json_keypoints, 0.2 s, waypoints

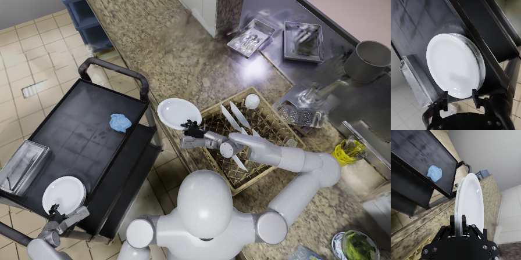R 417 80 383, 55 74 -38, 66 -12 74, 12. L 107 657 161, 58 31 -76, -67 -35 -66, 47. Camera -91 37 1308, 47 -1 -88, -2 -100 0
{"right": {"points": [350.4, -9.1, 428.7, 406.2, 81.7, 371.0, 427.8, 77.8, 394.9]}, "left": {"points": [37.6, 620.7, 251.6, 84.7, 645.5, 138.8, 129.7, 669.3, 183.1]}}

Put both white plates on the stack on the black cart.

{"right": {"points": [329.2, 39.8, 423.2, 388.7, 131.0, 371.9, 398.6, 132.2, 389.6]}, "left": {"points": [37.6, 620.6, 251.6, 84.6, 645.4, 138.8, 129.8, 669.3, 183.1]}}
